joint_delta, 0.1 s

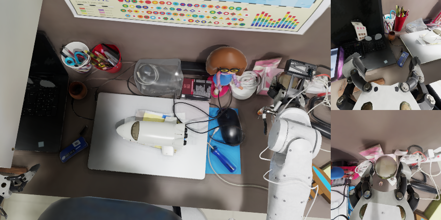R joints -74 -66 95 -109 -71 12 63, 531 -383 143, 80 -14 -58, -17 -98 0, 69. L joints 146 -83 -123 -131 66 -33 4, 255 351 150, 94 -23 -26, -25 -97 -2, 120. Camera 203 -59 1029, 23 2 -97, 9 -100 0

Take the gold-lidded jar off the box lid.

R425512551438536472498489
